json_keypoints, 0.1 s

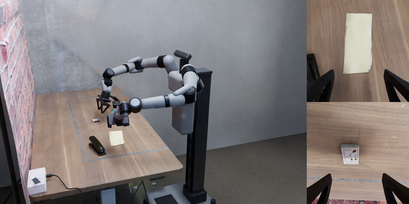R 546 -206 84, 34 2 -94, -8 100 -1, 70. L 537 175 127, -11 -64 -76, -99 17 0, 71. Base. Camera 931 1643 819, -36 -87 -34, -92 39 0
{"right": {"points": [504.9, -207.8, 197.0, 549.4, -250.6, 84.7, 542.3, -160.9, 83.8]}, "left": {"points": [549.8, 251.7, 218.5, 492.0, 183.1, 126.7, 581.5, 167.8, 126.8]}, "base": [0.0, 0.0, 0.000]}

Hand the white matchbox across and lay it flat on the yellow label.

{"right": {"points": [511.7, -221.6, 154.8, 553.6, -266.7, 42.1, 547.7, -175.4, 40.5]}, "left": {"points": [549.9, 251.7, 218.5, 491.3, 183.5, 126.7, 582.1, 167.7, 126.7]}, "base": [-0.2, 0.0, 0.000]}
